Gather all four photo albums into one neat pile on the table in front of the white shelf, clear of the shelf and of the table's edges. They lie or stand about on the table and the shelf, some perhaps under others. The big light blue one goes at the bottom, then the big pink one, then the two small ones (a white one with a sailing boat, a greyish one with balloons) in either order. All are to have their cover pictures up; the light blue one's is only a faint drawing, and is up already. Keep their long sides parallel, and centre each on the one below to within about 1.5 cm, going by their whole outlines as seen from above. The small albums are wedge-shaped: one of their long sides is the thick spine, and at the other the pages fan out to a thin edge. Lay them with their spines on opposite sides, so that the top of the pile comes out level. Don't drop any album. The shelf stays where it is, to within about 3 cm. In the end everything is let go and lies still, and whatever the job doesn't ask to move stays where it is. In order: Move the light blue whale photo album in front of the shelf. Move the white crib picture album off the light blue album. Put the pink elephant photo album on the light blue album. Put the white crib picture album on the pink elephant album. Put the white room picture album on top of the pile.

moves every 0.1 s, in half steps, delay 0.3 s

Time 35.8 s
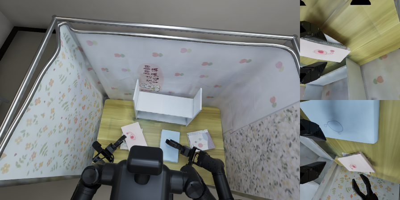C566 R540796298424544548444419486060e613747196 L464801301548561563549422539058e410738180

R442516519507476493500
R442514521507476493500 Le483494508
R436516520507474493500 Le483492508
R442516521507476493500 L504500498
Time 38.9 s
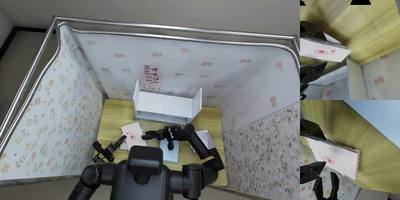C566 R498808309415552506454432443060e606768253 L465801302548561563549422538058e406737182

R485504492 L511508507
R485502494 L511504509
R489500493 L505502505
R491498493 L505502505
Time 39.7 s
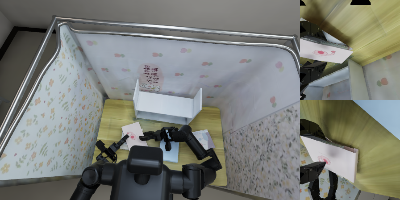C566 R494811308415553506453432443061e603770253 L468804304548561563549422538059e407743184

R484492482497496504500 L508500499
R484492482497496504500 L508500499
R484492482497496504500 L508500499
R486492482497496504500 L508500497
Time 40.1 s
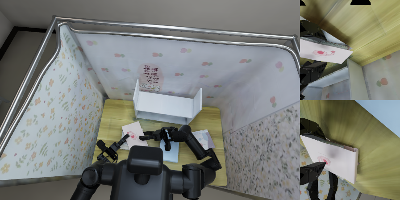C566 R494812309416554508452433443063e603770253 L469805305547561563550422539060e408745184

R486492482497496504500 L508500497
R486492482497496504500 L508500497
R486492482497496504500 L508500497
R484480482499496506500 L512486499502502496500
R484468484499496508500 L514472500
R484464484499496508500 L516468502
R486466484497496506500 L516470502
R488466481497494506500 L514474500
R486464482499494506500 L514472500
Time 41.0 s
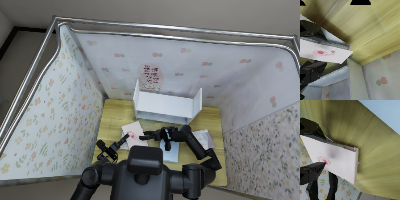C566 R494810309416554508452434443063e603770253 L469802305547562564550422539060e408744184

R486472482499494506500 L512480499
R484478482497494508500 L512488499
R483482480497496508500 L510492499
R483482480497496506500 L510492501
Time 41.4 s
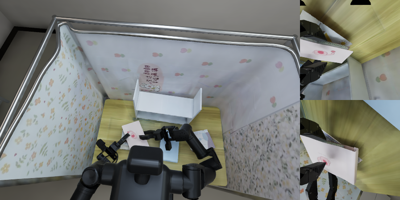C566 R495807309416554508452434443063e603770254 L470799305547561564549422539060e407743184

R483482480497496506500 L510492501
R484482482499494506500 L510492501
R482482482499494506500 L510492501
R482484482497494506500 L510492501
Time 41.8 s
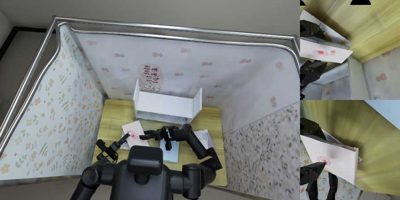C566 R495807309416554508452434443063e604770254 L470799305547561564549422539060e407743184

R482484482497496508500 L510492501
R483484480497496508500 L510492501
R483484480497496506500 L510492499
R484482482499494506500 L510492499
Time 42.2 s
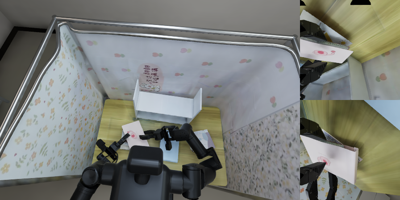C566 R495806309416554508452434443063e604770254 L470799305547561564549422539060e407743184

R484482482499494506500 L510492501
R482484482497496506500 L510492501
R482484482497496506500 L510492501
R484484482497496508500 L510492501
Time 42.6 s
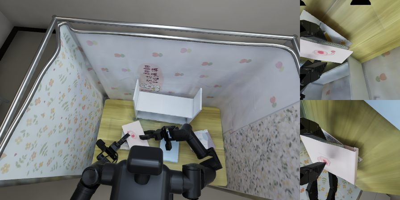C566 R495806309416554508452434443063e604770254 L470799305547561564549422539060e407743184

R511482473497502506500 L538492496502508496500
R540482465496508502500 L564492492501516492500
R554484461496510500500 L579492491501518490500
R552484462496512500500 L577494491501518492500
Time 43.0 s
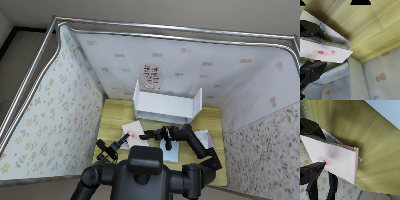C566 R497806308416554509451433444063e606768251 L471799304548561563550422538060e407745184

R552484460496512500500 L577496491499518490500
R552484460496512500500 L579496491499518490500
R552484460496512500500 L579494489499518490500
R552486460496512500500 L579494489499518492500
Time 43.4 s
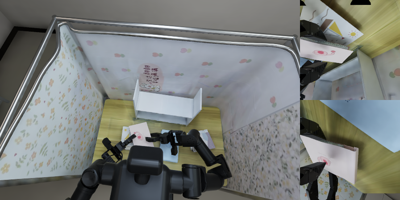C566 R511805304420557518442435450063e616761239 L485799303557559557551420533060e408753189

R552488460494512503500 L579496489499518492500
R552488460494512501500 L579496489499518490500
R550490460496512500500 L579496489499520490500
R550490460496512500500 L579496489499520490500
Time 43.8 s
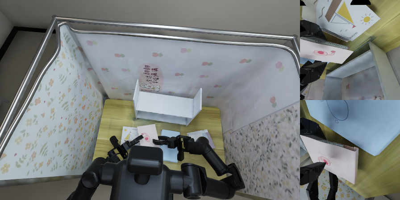C566 R525805300425560526435437457063e624750226 L499800301565558549551419528060e410762196

R548490462496514500500 L581496488499518490500e531546539
R548490464496514500500 L581496486499518490500
R548488466496514500500e472478421 L581496486499520488500
R543488469498514500500e473476429 L579496487499520488500
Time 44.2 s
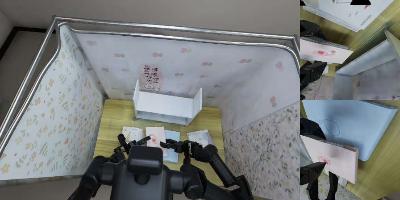C566 R538805295431564533428440466063e624742211 L512801300572556541551417523060e414771204

R519490476498508502500 L553494490499514492500
R512490478498504504500 L547494488499510494500
R514490480498504504500 L549494488499510494500
R512490480498504504500 L547494488499512492500e502516536
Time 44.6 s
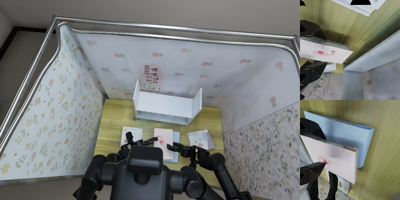C566 R550805291437567540423442475063e619738197 L524802299578553532550415519060e419778211

R504490483498502504500 L539494489499510492500e494512535
R498494486 L533496490501506494500
R495496489 L529498489500504496500
R491496489499498506500 L525498489500504496500
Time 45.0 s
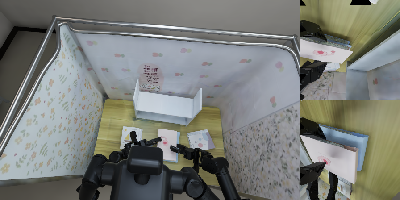C566 R556805289440568542421443479063e617737192 L531803298581552528549414517060e421781215

R489496491501498506500 L523496491499504494500e498504514
R489496491501498506500 L523496491499504494500e496504517
R489496491499498508500 L523496489500504496500
R489496491499498508500 L523494489
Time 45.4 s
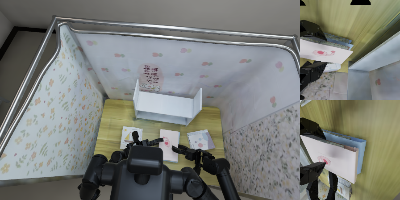C566 R559807289441568543420444479063e616736191 L534804298581552528549414516060e421782217

R485492492499498506500 L519492492
R481490492499498506500 L515490492499504494500
R479488492499496506500 L513490492499504494500e495502509
R479488492499496506500 L513488490
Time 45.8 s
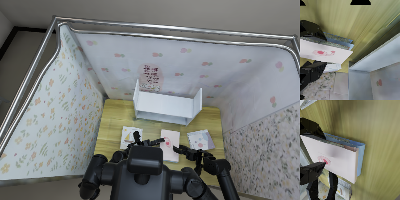C566 R560808288441568543420443479063e616736190 L535805298581552527549414516060e421783219

R479490492501496508500 L513488490
R479490492501498508500 L513488490
R479490492499498506500 L511488491
R479488492499496506500 L511490491
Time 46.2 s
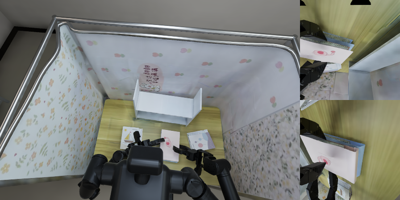C566 R561808289441568543420444479063e616736190 L536806298581551527549414516060e420783220

R477488493499496506500 L511490493
R477488493499496506500 L511488493
R479488492501496508500 L511488493
R479488492501496508500 L511488493
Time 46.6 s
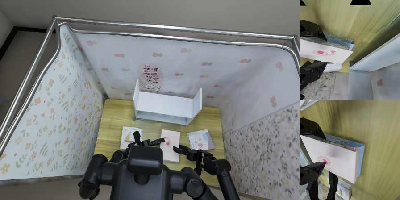C566 R561808288441568543420444480063e615736190 L536806298582551527549414516060e420783220

R477488493499498506500 L511488493
R477488493499498506500 L511490491
R477488493501496506500 L511490491
R479488492501496508500 L511490493
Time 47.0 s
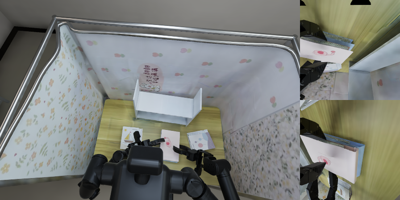C566 R561808288441568543420443480063e615736190 L536805298582551527549414516060e420783220

R477488493499496508500 L511490493
R477488493499496506500 L511490491
R477488493499496506500 L511490491
R477488493501496506500 L511488493
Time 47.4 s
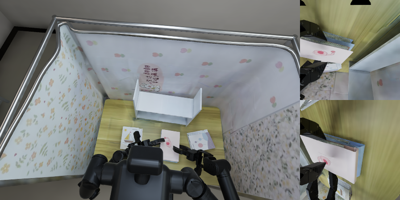C566 R561808288441568543420443480063e615736190 L536805298582551527549414516060e420783220

R479488492501496508500 L511488493
R479492492501498508500 L511494491
R479498492499498506500 L511498491
R477502491499498506500 L511502491
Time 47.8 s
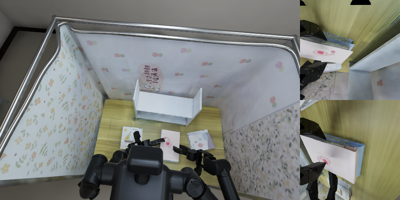C566 R561808288441568543420444479063e615736190 L536806298582551527549414516060e420783220

R477502491499498506500 L513504488
R479502490499498508500 L513504488
R479502492499498508500 L513502488e491500511
R477496493499498506500 L511498489e491502511
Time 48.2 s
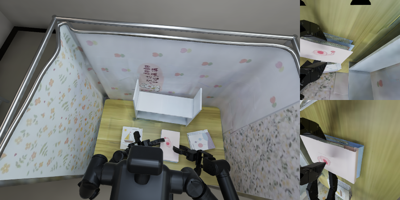C566 R561810288441568544420444480063e615737189 L536807298582551527549414516060e420783220

R479494492499496506500 L513492488500506496500
R493498495498498502500 L505498491498504500500
R508504497498498500500 L498504496498500502500
R518498496 L486498498
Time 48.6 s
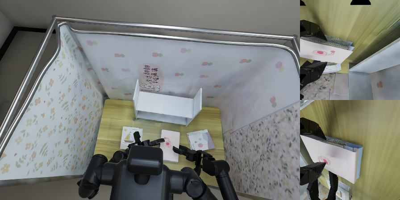C566 R560811288441568544420443481063e615737189 L536808298582551527548414516060e418782221

R528494495 L476492501
R522496495 L481494506
R524480495 L478478505
R530460494 L472460503
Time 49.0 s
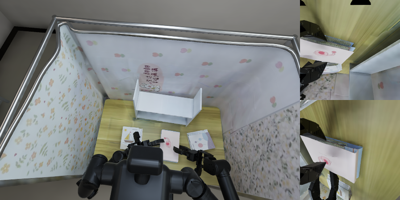C566 R563810288440567543421442480061e615736190 L534808297582552526549414516059e417782221

R522472497 L479470507
R510492499 L493490505
hold
hold
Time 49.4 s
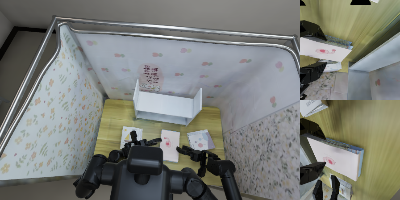C566 R567805287440568543420443480061e615733188 L529802298582551526549414516059e413780221

hold
R518484486494510503490 L471492508498490496494
R537468475489518507490 L443480515495480491494
R545468474489520507492 L437482514495478491495
R551476476491522507490 L437484510495480493493
R553482474493524507492 L432482508495478493494
